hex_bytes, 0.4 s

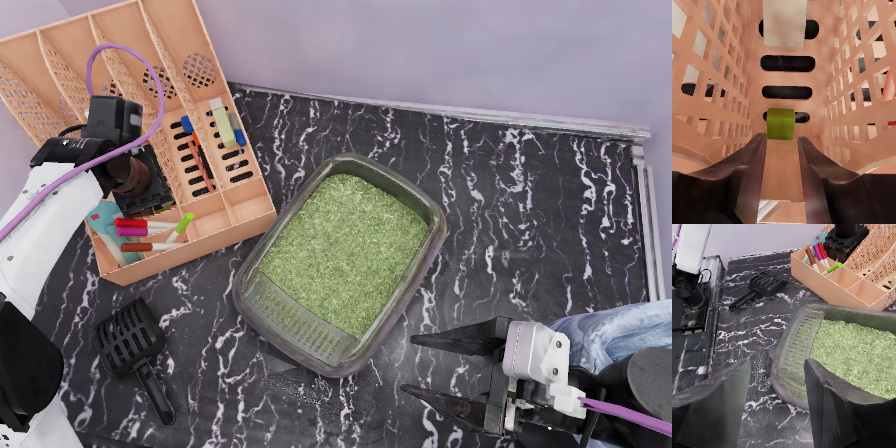R 85 478 9, -96 11 26, 27 8 96, 47. L -323 716 288, -15 94 29, 92 3 40, 25. Camera 775, 0 94 33, 100 0 0

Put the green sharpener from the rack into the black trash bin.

8008008008008008007877E97FE88F8017F57FAB39
